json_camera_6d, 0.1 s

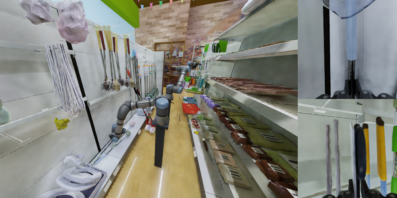R 1112 -736 1867, 96 -1 27, -26 -38 89, 15. L -551 629 1325, -29 85 44, 91 39 -16, 12. Camera 1093, 0 -93 -37
{"right": {"position": [1.112, -0.736, 1.867], "rotation": [-0.095, 0.927, 0.364, -0.256, -0.376, 0.891], "gripper": 0.015}, "left": {"position": [-0.551, 0.629, 1.325], "rotation": [0.304, -0.354, 0.884, 0.907, 0.391, -0.156], "gripper": 0.012}}

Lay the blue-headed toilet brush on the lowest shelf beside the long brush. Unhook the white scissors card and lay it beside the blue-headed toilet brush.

{"right": {"position": [1.086, -0.744, 1.877], "rotation": [-0.095, 0.926, 0.365, -0.259, -0.377, 0.889], "gripper": 0.000}, "left": {"position": [-0.520, 0.581, 1.315], "rotation": [0.306, -0.353, 0.884, 0.905, 0.396, -0.155], "gripper": 0.000}}
